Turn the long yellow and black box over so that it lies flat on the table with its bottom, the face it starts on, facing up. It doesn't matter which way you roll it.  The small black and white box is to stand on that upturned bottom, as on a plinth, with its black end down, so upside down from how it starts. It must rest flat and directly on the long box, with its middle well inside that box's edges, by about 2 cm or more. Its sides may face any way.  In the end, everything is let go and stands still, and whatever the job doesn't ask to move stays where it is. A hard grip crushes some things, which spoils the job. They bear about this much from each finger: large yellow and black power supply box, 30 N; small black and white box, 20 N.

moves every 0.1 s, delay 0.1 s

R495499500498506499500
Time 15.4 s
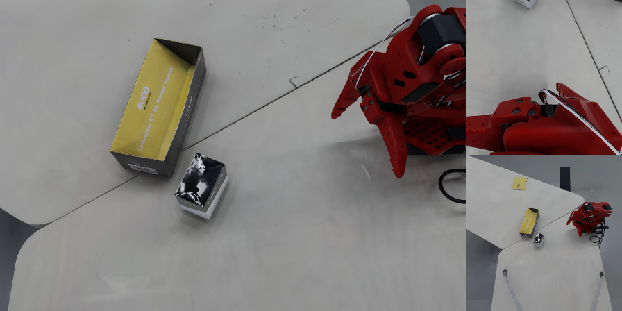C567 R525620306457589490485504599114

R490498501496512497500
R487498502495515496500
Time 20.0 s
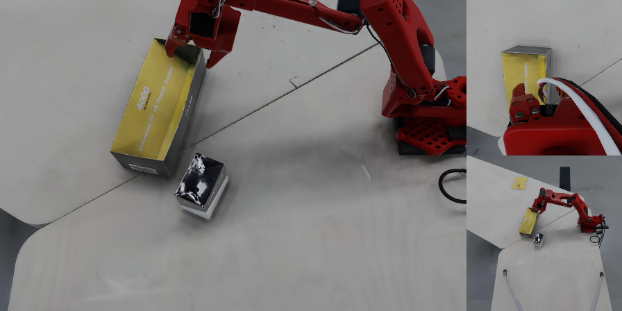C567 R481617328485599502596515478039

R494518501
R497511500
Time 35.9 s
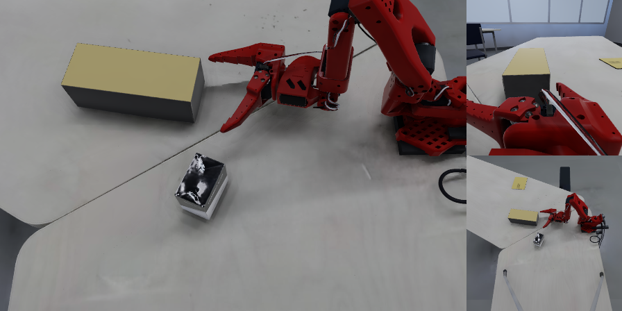C567 R485618327402508520520499598096

R502494475500490497500
R498493468500487497500
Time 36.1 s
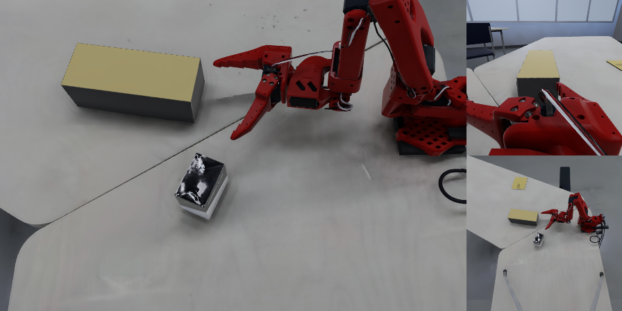C567 R486617323401510514514499599096

R498493469500487497500
R499497484500493498500
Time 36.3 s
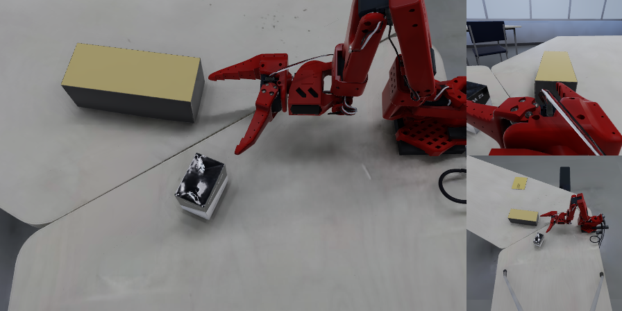C567 R485615316401512504504500600096

R499498486500494499500
R498498482500493498500
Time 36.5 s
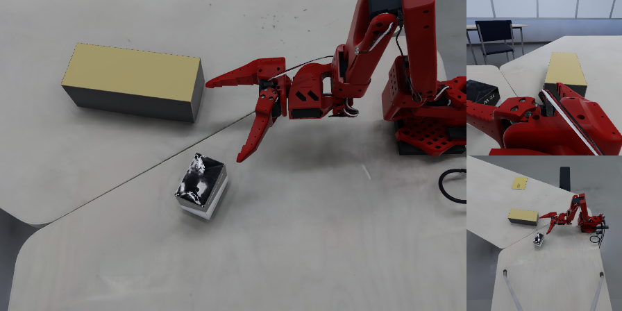C567 R485615314401513502501500600096

R497496482500493499500
R498496486500494500500
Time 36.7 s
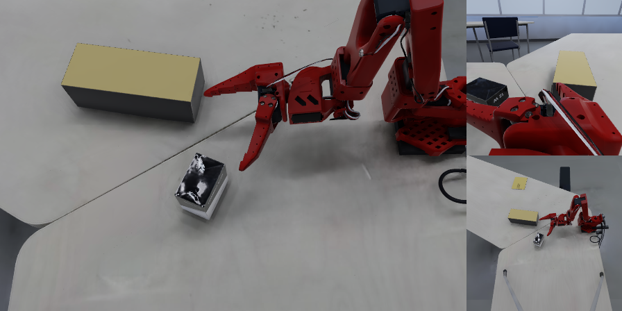C567 R485615311401515497497500600096

R498497488500495500500
R498497489500496500500
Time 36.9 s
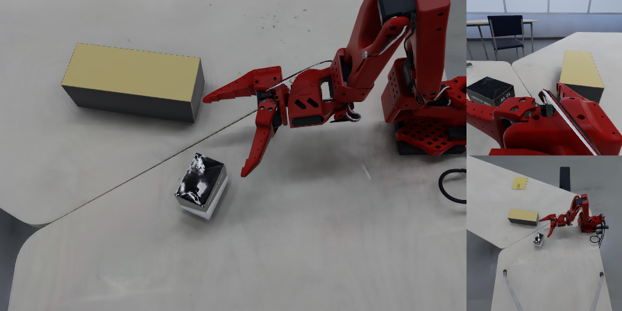C567 R484615309401516494494500600096

R499497490500496500500
R499497490500496500500
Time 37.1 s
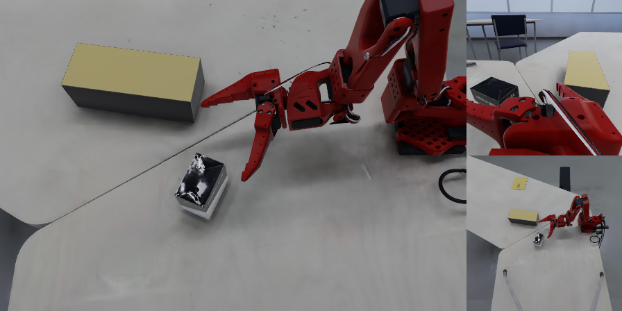C567 R484615308402516492492500600096

R498497489500496500500
R498497491500496500500
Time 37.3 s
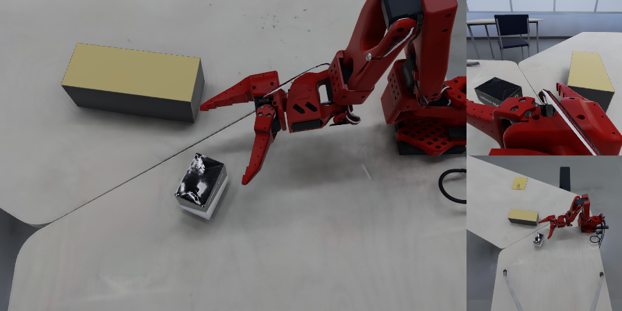C567 R484615306402516490490500599096

R500497495
R500498496
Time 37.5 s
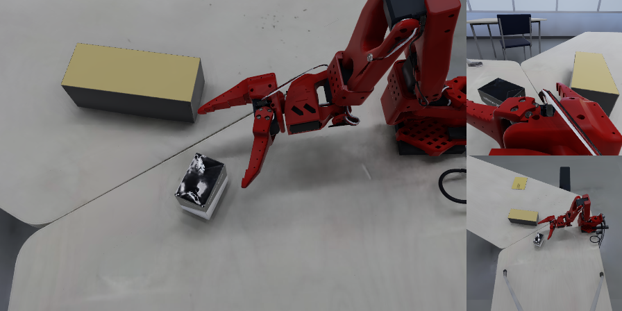C567 R483614306402516489489500599096

R500499496
R500500496
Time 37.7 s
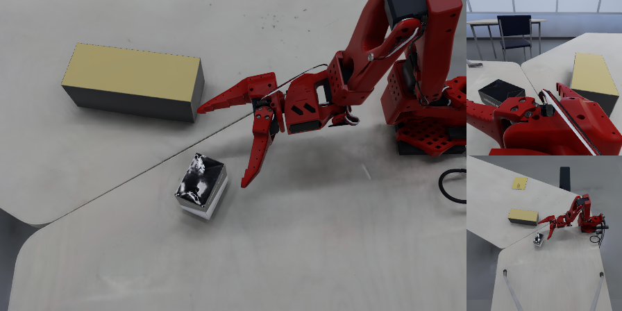C567 R483614306402516489489500599096

R500499496
R500499498
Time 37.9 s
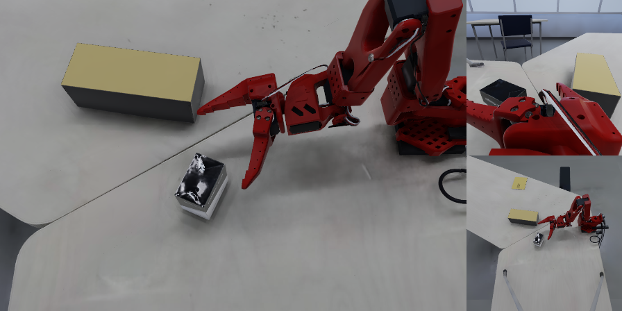C567 R483614305402516489488500599096

hold
hold
